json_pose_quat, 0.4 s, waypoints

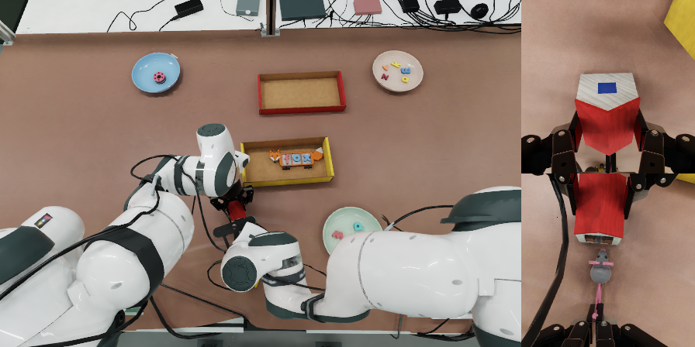R 58 92 29, 25 5 -97, 31 -95 3, 6. L 173 126 35, -36 -9 -93, 24 -97 0, 52. Camera -12 26 938, 33 2 -94, -1 -100 -2
{"right": {"position": [0.058, 0.092, 0.029], "rotation": [0.004, -0.980, -0.156, -0.127], "gripper": 0.006}, "left": {"position": [0.173, 0.126, 0.035], "rotation": [0.022, 0.974, 0.119, -0.190], "gripper": 0.052}}

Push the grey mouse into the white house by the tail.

{"right": {"position": [0.069, 0.098, 0.030], "rotation": [0.016, -0.976, -0.165, -0.142], "gripper": 0.000}, "left": {"gripper": 0.012}}
